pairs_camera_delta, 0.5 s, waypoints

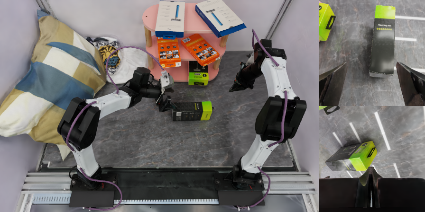R 323 -78 929, -26 24 94, 86 50 11, 0. L 64 -34 950, 94 7 33, 11 85 -51, 85. Camera 944, -3 -51 -86

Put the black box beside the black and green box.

R: position x=+0 y=+1 z=+1 rotation rx=-0.1 ry=+0.0 rz=+0.0 | L: position x=+13 y=+30 z=+22 rotation rx=+1.5 ry=+3.7 rz=+4.1 grip=+1
